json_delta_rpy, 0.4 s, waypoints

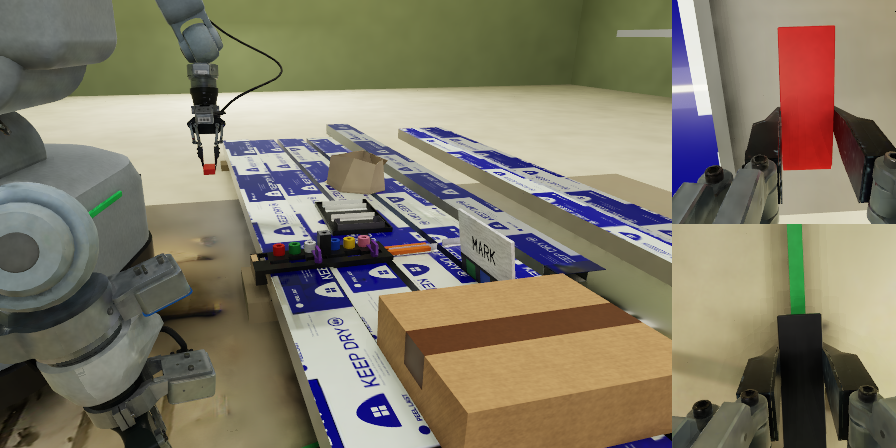R 224 -330 21, 23 13 -96, 48 -88 0, 22. L 68 554 142, 4 -20 -98, -98 -20 0, 28. Camera 379 -722 448, 1 94 -34, 100 -1 0

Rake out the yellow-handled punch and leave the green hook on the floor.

{"right": {"position": {"x": -59.2, "y": -17.7, "z": 1.1}, "rotation": {"roll": -0.1, "pitch": 0.5, "yaw": 0.5}, "grip": 0.00}, "left": {"position": {"x": -0.1, "y": 0.1, "z": 0.0}, "rotation": {"roll": 0.0, "pitch": 0.1, "yaw": 0.0}, "grip": 0.15}}
